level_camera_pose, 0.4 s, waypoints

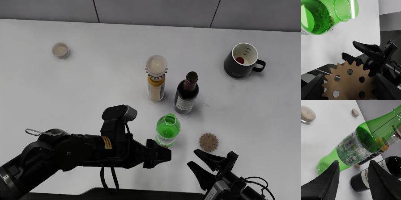R 113 695 96, -70 30 65, 35 -66 67, 33. L 11 612 97, 75 66 6, 66 -73 -15, 60. Camera 865, 0 94 34, 100 0 0
R528674274430530565535434567033 L503653274575566506566427485060

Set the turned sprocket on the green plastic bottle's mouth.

R539692283455553572575478563034 L500648282566570527566463435019
